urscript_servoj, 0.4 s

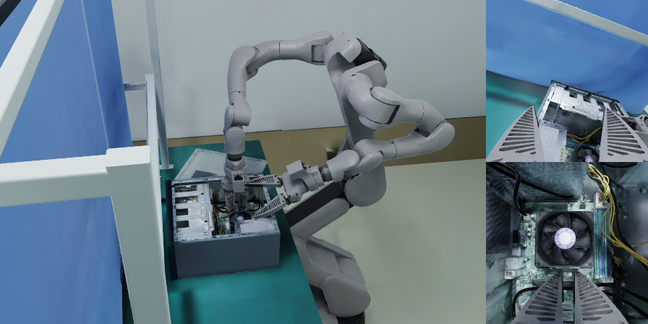R joints 14 -13 -108 -97 68 -63 14, 387 75 45, -1 14 -99, 100 5 0, 19. L joints 142 -17 -10 -168 -17 31 -12, 351 259 258, 93 -1 -37, 10 -95 29, 119. Camera 511 1573 1314, -8 -82 -56, -100 10 0
servoj([0.2521, -0.2241, -1.8803, -1.6956, 1.1798, -1.1081, 0.2427]) # right
rq_move(214) # right
servoj([2.4770, -0.2908, -0.1798, -2.9324, -0.2938, 0.5410, -0.2156]) # left
rq_move(3) # left

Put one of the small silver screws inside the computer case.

servoj([0.4072, -0.2671, -1.8039, -1.7929, 1.3135, -1.1982, 0.2620]) # right
rq_move(212) # right
